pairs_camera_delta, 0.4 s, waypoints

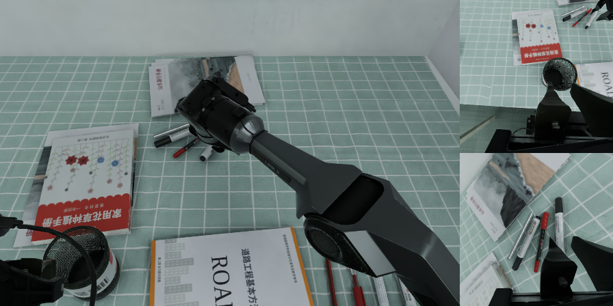R -33 -36 705, 2 14 99, 81 58 -10, 33. L -248 146 410, 1 9 100, 100 0 -1, 36. Camera 568, 0 -63 -78

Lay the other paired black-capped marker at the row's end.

R: position x=+1 y=+7 z=+21 rotation rx=-0.5 ry=+0.3 rz=+0.0 grip=-5 | L: grip=+1
